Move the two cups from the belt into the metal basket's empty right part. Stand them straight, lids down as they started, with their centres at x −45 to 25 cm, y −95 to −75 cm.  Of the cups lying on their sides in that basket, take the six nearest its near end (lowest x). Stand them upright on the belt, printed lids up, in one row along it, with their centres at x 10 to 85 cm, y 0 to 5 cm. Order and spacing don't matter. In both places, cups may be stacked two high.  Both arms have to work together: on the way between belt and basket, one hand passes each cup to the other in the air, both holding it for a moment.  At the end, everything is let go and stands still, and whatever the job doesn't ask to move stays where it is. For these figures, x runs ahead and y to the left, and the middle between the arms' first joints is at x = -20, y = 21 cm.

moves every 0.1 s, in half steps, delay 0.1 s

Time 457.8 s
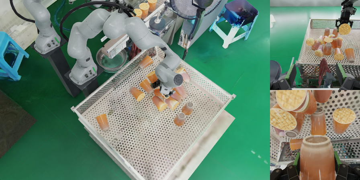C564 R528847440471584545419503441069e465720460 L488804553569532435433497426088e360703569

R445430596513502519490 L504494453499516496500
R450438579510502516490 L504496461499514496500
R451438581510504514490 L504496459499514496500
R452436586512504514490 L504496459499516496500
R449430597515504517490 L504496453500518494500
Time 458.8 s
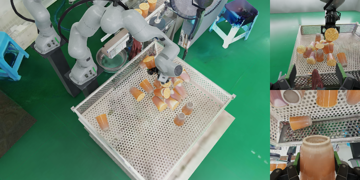C564 R520836466460572557419502441069e461714465 L490801540561525425423497436088e363705569

R453436584512504514490 L508498463499512496500
R454434586512504514490 L508500461501512496500
R451430598515506517490 L509502457501512496500
R454436580512504514490 L509502463501510496500
R453436582512504514490 L511504464501510496500
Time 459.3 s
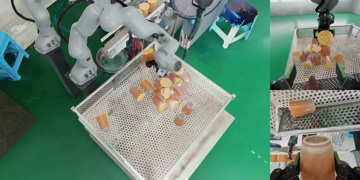C564 R517831480456564563419502441069e459712467 L491800533558523422420498440088e365707568

R453434584512504514490 L516508463501508496500
R449428595514506517490 L518510462501506496500
R453436577510504516490 L516510467503506497500
R454438574510504516490 L518510470
R456440568508504513490 L519510474
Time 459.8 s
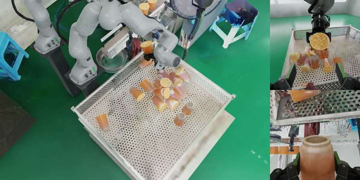C564 R514826493453557567419502442069e457710469 L494801528556522420418498443088e368709568

R457440564510504514490 L518510476
R457442558508504513490 L517510478
R459446552507502513490 L517510480
R463450539505502512490 L513508485
R465452533503502509490 L512506489
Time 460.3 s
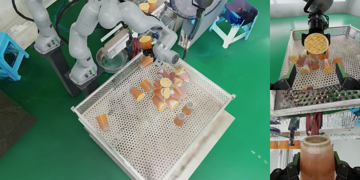C564 R512822502452552571418503442069e456709470 L496802524555522419418498443088e370711568

R467454532503504509490 L509504490
R465454531503504509490 L509504490
R465454531503502511490 L510504488
R465454533503502511490 L511504487
R467454532503502511490 L511504487
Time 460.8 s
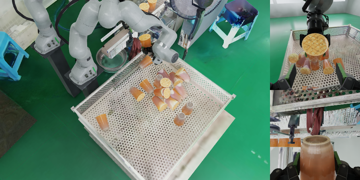C564 R511821505451550572418502442069e456709471 L497802523555522419418499443088e370711567

R468456528501502509490 L509504490
R469458520501502509490 L509504492
R470460516500502508490 L506502495
R471460514500502508490 L506502495
R471460514500502508490 L506502495
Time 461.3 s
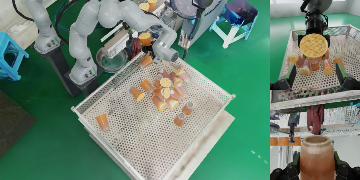C564 R511820506451549572418502442069e455708471 L497803522555522419417499444088e371712567

R471460514500502508490 L506502495
R471460514500502508490 L506502495
R471462514500502506490 L506502495
R474464511 L503500497
R481472507 L503500499
R488480505
R493486502
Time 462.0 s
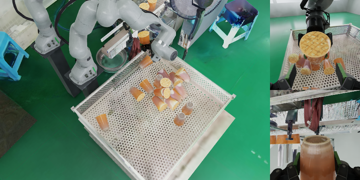C564 R507817508450547572418500443069e453706471 L498803521555523420418500443088e371712567

R495490503
R496492501
R497492501
R497492501
R497492501
R497492501
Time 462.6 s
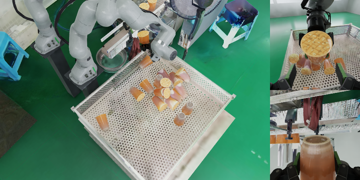C564 R507817508450547572418500443069e453706471 L498803522555523420418500443088e371712567

R497492501
R499492502
R500492500
R500494500
hold
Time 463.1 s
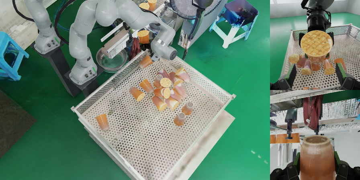C564 R507816508450547572418500443069e452705471 L498803522555523420418500443088e371712568

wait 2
L504504489
L510506480
L522508463
L535510450
L545508443
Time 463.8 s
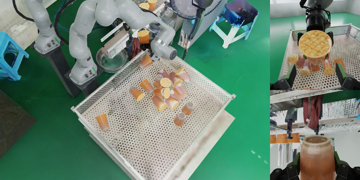C564 R507816508450547572418500443069e452705471 L499804518555523420417500444088e372713567

L548504442499498502500
L540502458
L537498468
L533496475497496503500
L530494478497494503500
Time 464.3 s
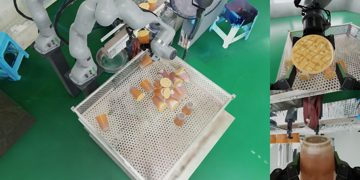C564 R507816508450547572418500443069e452705471 L504805510554524419417502445088e376716565

L528494477496494505500
L526494477494494505500
L526494479494496505500
L525496481494496505500
L524496482496496505500
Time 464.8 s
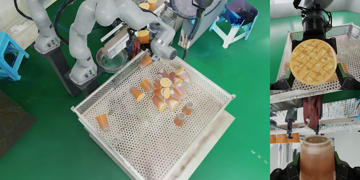C564 R507816508450547572418500443069e452705471 L507804507554524419417502445088e378718563

L522498482496496505500
L519496485496496505500
L516498488496496505500
L513498493496496505500
L512498495496496505500
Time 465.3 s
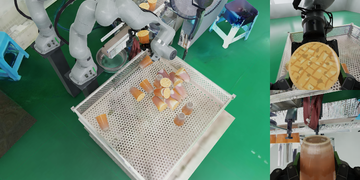C564 R507816508450547572418500443069e452705471 L508804505554524419417502445088e379719563

L510496495496496505500
L510496495496496505500
L510496495496496505500
L510496495496496505500
L510496495496496505500
L509496497496496505500
L507498498
L504502499
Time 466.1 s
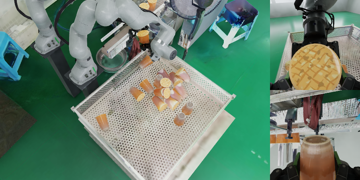C564 R507816508450547572418500443069e452705471 L509803504555524420417500444088e379719562

L503502503
L501502503
L501502503
L501502503
L501502503
L501502503
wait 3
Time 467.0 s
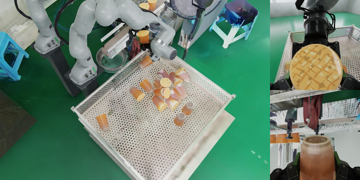C564 R507815508450547573418500443069e452705471 L510804504555524420418499443088e379719562

hold
hold
hold
L500498500500500500460
L500498500500500500460
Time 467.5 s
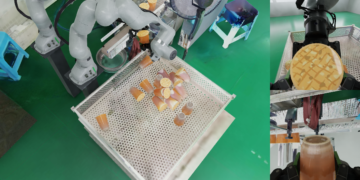C564 R507815508450547573418500443069e452705471 L510804504555524420418499443086e379719562

L500498500500500500460
L500500500500500500460
L500500500500500500460
L500500500500500500460
hold
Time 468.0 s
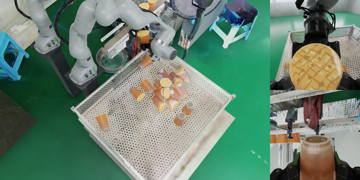C564 R507816508450547573418500443069e452705471 L510804504555524420418499443079e379719562

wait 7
R498500499499500502519
R498500499499500502519
R498500499499500502519
R501504498500500500514
R508510496 L501490498
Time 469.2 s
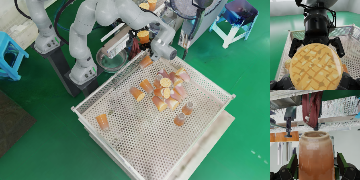C564 R506814509449546573418500443088e452705471 L509806505555524420418498443079e380719562

R508512496 L503484499
R508512496 L503482499
R508512496 L503484499
R508512496 L501484498
R508512496 L501486498
R508512496 L501486498
R506512495 L501486498
R511502485 L493476508
R517492472 L486468519
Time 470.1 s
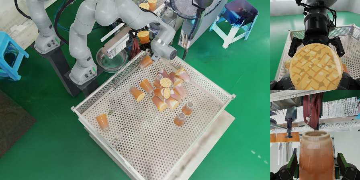C564 R507815508450547573418500443088e452705471 L510806505555524420418499443079e379719562

R520488443496500499500 L472454542
R518486416492500500500 L456442562500498500490
R509488425494498500500 L454448555
R487500421489498501500 L445456554501498503490
R469512419485496500500 L442466551505496506490
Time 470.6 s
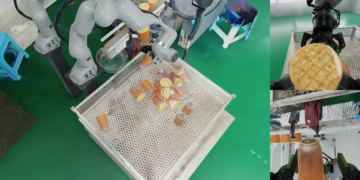C564 R511813499453550573416500446088e451704469 L509800513558524422420499441079e376716563

R457520415484494497500 L443472549504494508490
R448524412483496495500 L447476550506492508490
R440528412482496492500 L450480553506488508490
R431530411482496492500 L452484554506486508490
R440520431485496493500 L458488541506490508490
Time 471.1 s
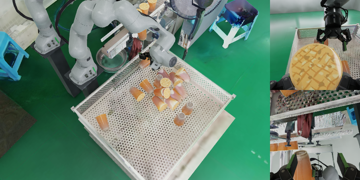C564 R505819484454558567416495446088e450703467 L504798522561528426423498436079e371710564

R439520433488496492500 L458488541506490508490
R439522428486494491500 L461488544506488508490
R435528419482494490500 L459488552506486508490
R443520434486494491500 L462488542506488506490
R441518433488496492500 L461488544506488506490
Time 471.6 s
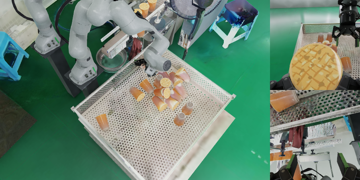C564 R498824472456566561415493448088e445700465 L501799530565533431428497430079e367706563

R439520428486494491500 L460488546506488508490
R435526419483494493500 L459488552506486508490
R443518434487494494500 L462486542506488506490
R443518434488496492500 L461486544506488506490
R440520431486494491500 L461486544506488508490
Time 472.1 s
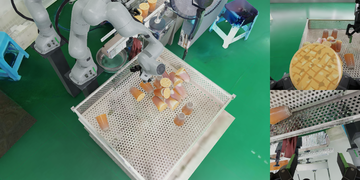C564 R490829460459572556414491449088e442698463 L498799538569537438434497425079e363703563

R435524421482494490500 L459486550506486508490
R444516438488494492500 L462486542506488506490
R443514436488494492500 L461486544506488506490
R442516431485494493500 L458486546506488506490
R437522421483494493500 L459486550506486508490
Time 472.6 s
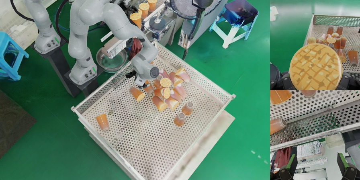C564 R483835448462579548414488451088e439696461 L496800546571542444440496420079e360701562

R446516439487494494500 L462486541506488506490
R444516438488494492500 L462486542506488506490
R443518434486494491500 L461486544506488506490
R438520424484494491500 L459488552506486506490
R445512441490494493500 L462486542505488506490
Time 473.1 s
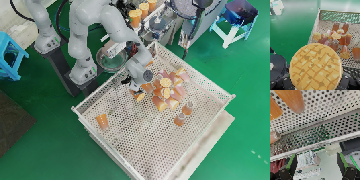C564 R475841435465585540413486453088e437695460 L493800554574547451446497416079e358699561

R446514439490494493500 L461486544506488506490
R445516435487492494500 L461486544506488506490
R442520425483492493500 L459486550508486507490
R449514442487492494500 L462486541506488506490
R447516441489494495500 L462486542506488506490
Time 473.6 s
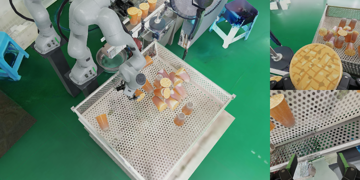C564 R468846423468589532412485455088e435695457 L490801562575551459453497412079e356698560

R444520436487494494500 L461488544506488506490
R440524425485492493500 L459488550506488506490
R448520438489492495500 L462488541506490506490
R444524436489492496500 L464494535506492506490
R444528430486492498500 L466502529506492506490
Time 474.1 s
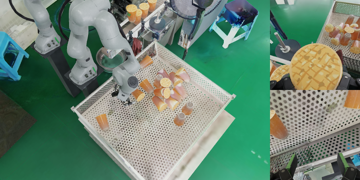C564 R461849412473593525411486457088e435695455 L488801570576555466460498408079e354697560

R439534420484492497500 L466508529506494506490
R445530435487492500500 L469506524505496504490
R442534431487492500500 L473514519
R443536428485492500500 L477524514
R440540418484492499500 L480536510504498501490
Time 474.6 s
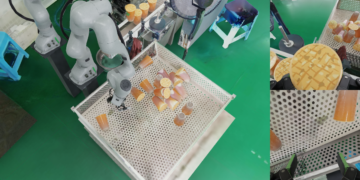C564 R454854400477596515410485459088e436697452 L485804573576557469464498407079e354697560

R447534435487492500500 L484534510
R445534435487494500500 L487542508
R448536433488494498500 L491546508
R446540426486494498500 L493552508505502497490
R453536443490496499500 L495542509505502497490
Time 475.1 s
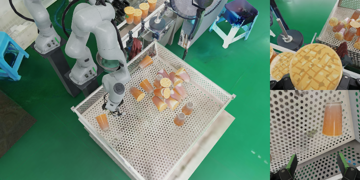C564 R446858387479598505410483460088e440700447 L483812573576558470465497406079e356699562

R453546443490496499500 L499544510505502497490
R455556444490496499500 L501546509505502497490
R456562438489494496500 L503548509506504495490
R458570447492494500500 L503550509506504495490
R467572458496494501500 L504546508506504495490
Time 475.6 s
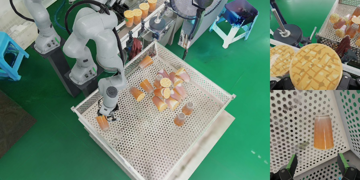C564 R438866377482598497409482462088e443705439 L482821573575558470465497406079e360702565

R476570469 L506538508506504495490
R484562476 L506530506506504495490
R489554482499494502500 L505520504506504495490
R492546485 L505514504504504495490
R493540489 L504510501504504495490
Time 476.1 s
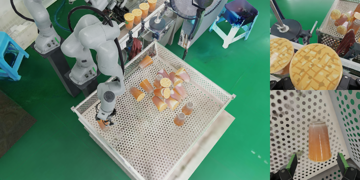C564 R435874373482598495409481463088e445712430 L483828574575559470465497406079e364705567

R494536494 L504508501504504495490
R494534494 L502508501504504495490
R494534494 L502508501504504495490
R491534495 L502508501506504495490
R493528496 L501504503506504495490
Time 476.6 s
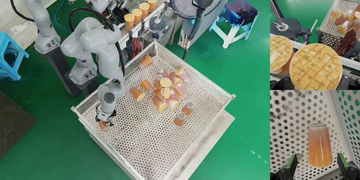C564 R435878373482598494409481463088e446715427 L483830574576558470465497406079e365707568

R493524496 L501500503506504495490
R495518496 L501498503503504497490
R495516496 L501498503503504497490
R495514496 L501498503503504497490
R494514498 L502498501503504497490
R494514498 L500498500503504497490
R494514498 L500498500503504497490
R491526495499494502500 L500502500503504497490
R488536492497492501500 L500506500503504497490
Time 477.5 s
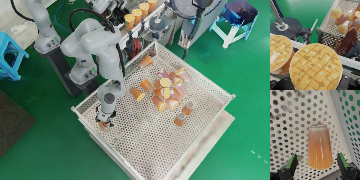C564 R435879373482598494409481462088e447718425 L483830574576558470465498406079e366707568

R483558488495492503500 L500514500503504497490
R477574487494492505500 L500518500503504497490
R476586484494494505500 L501518503504504495490
R476590484496494505500 L501516503504504495490
R479584485499496504500 L503510503506504495490
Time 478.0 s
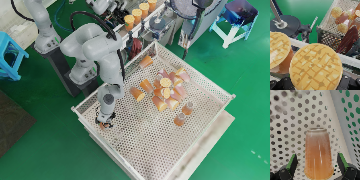C564 R432889371481598489411478461088e448725420 L483833574576558470465497406079e366708569

R483574488 L501508503505504497490
R488556490 L499508502505504497514
R494540492 L497508501505504497509
R497524495 L497508501505504497509e507502490
R499514497 L497508501505504497505e505502489
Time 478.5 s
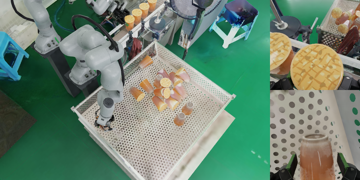C564 R429898369480597489411477461088e449734414 L484833574576558470465497406088e367709569

R500510500 L484506503505504497500
R497508501 L470502507
R497508501502496501460 L445490516
R497508501502496501460 L421476524
R497508501502496501460 L404454525504504501500
